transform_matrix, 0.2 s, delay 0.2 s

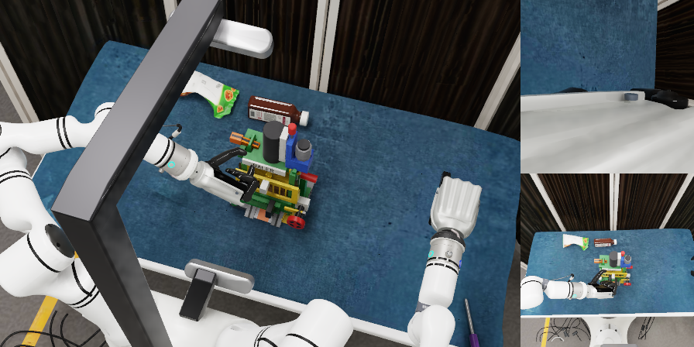R 425 -387 281, 45 31 -84, 88 1 48, 48, tips -14 70 142, -26 133 141, -27 81 80, -45 84 77, -63 89 72. L 382 9 298, 93 -30 -20, -34 -56 -76, 26, tips 11 80 139, 25 123 138, 30 85 81, 49 88 78, 67 93 74. Camera -295 -242 1502, 47 16 -87, 31 -95 0
right matrix: -0.153 0.879 0.451 0.425 0.952 0.009 0.305 -0.387 0.264 0.476 -0.839 0.281; gripper: 0.048; thumb: -0.014 0.070 0.142; index: -0.026 0.133 0.141; middle: -0.027 0.081 0.080; ring: -0.045 0.084 0.077; little: -0.063 0.089 0.072
left matrix: -0.115 -0.342 0.933 0.382 -0.773 -0.559 -0.300 0.009 0.624 -0.755 -0.200 0.298; gripper: 0.026; thumb: 0.011 0.080 0.139; index: 0.025 0.123 0.138; middle: 0.030 0.085 0.081; ring: 0.049 0.088 0.078; little: 0.067 0.093 0.074

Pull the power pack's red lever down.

right matrix: -0.153 0.879 0.451 0.425 0.952 0.009 0.305 -0.386 0.264 0.476 -0.839 0.281; gripper: 0.053; index: -0.026 0.132 0.141
left matrix: 0.000 -0.435 0.900 0.402 -0.560 -0.746 -0.361 -0.006 0.828 -0.505 -0.244 0.334; gripper: 0.033; thumb: 0.011 0.081 0.138
